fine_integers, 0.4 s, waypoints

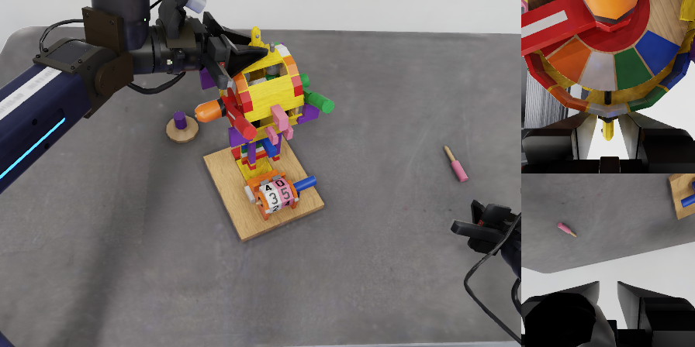R 234 -312 232, 82 0 -57, 13 97 18, 20. L 433 -1 322, 36 -90 -26, 90 40 -16, 21. Camera 8 -2 700, 51 -2 -86, 0 -100 2
23427,-31164,23225,2444,21661,1281,2028,43296,-140,32154,9519,16921,-9391,2091

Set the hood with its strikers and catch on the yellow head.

23440,-31159,23217,2445,21659,1280,2112,42621,-361,31450,10049,16320,-8409,0
